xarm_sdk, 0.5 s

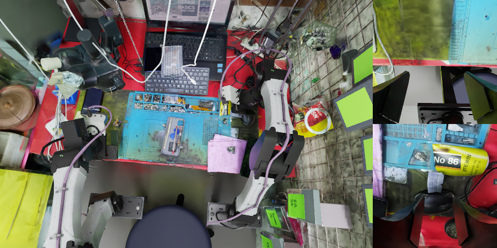R 411 -229 71, -3 40 -92, 99 10 2, 44. L 202 280 83, 42 1 -91, 1 -100 0, 86. Camera 79 -26 885, 29 1 -96, 7 -100 1
right.set_servo_cartesian([411.2, -229.3, 70.7, 179.1, -23.6, 96.1])
right.set_gripper_position(432)
left.set_servo_cartesian([201.8, 280.0, 82.8, -179.8, -25.0, 0.4])
left.set_gripper_position(843)

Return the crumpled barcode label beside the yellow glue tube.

right.set_servo_cartesian([411.2, -225.6, 65.8, 180.9, -25.4, 95.4])
right.set_gripper_position(420)
left.set_servo_cartesian([201.7, 280.0, 82.9, -179.7, -25.0, 0.4])
left.set_gripper_position(847)
